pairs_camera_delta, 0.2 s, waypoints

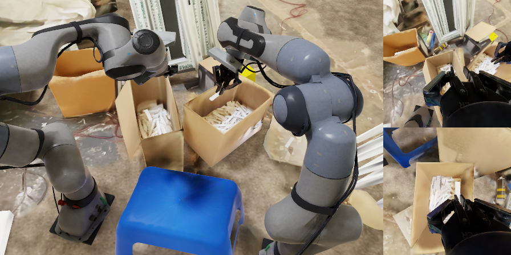R 114 -148 1299, -31 76 57, -72 -58 39, 14. L -113 -193 1162, 1 7 100, 100 7 -2, 36. Camera 1184, 0 -64 -77

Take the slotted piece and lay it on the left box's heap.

R: position x=-50 y=-43 z=-57 rotation rx=-2.0 ry=-3.9 rz=-9.3 grip=-14 | L: position x=+65 y=+16 z=-15 rotation rx=-1.4 ry=+10.5 rz=+11.9 grip=-1
